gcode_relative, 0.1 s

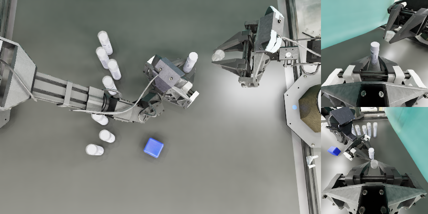R 118 -168 105, 15 85 -51, 99 -15 3, 23. L 111 -98 50, 71 -63 -32, -67 -75 0, 22. Camera -137 -3 677, 21 -3 -98, 1 -100 4

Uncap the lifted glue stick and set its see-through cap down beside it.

T1 G91 G1 X-0.1 Y-0.3 Z-12.2 A0.0 B0.0 C0.0 S12.2
T2 G91 G1 X-0.1 Y-0.2 Z-3.3 A0.0 B0.0 C0.0 S11.4
